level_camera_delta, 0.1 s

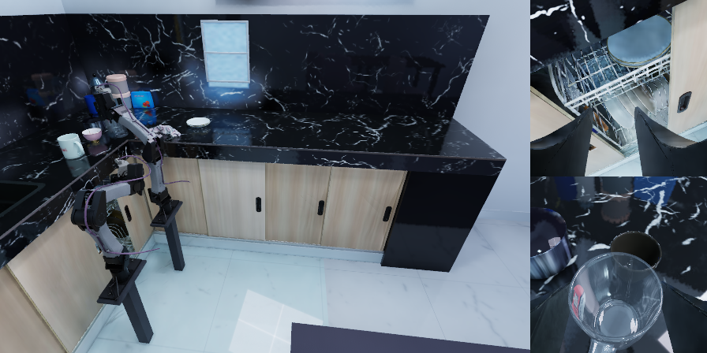R -838 515 1503, -36 13 92, 93 -6 37, 80. L -748 774 1146, -90 16 41, 44 24 86, 39. Camera 649, 0 52 85, 100 0 0

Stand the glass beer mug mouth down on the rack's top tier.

R518476492504502508460 L503520497496501499501
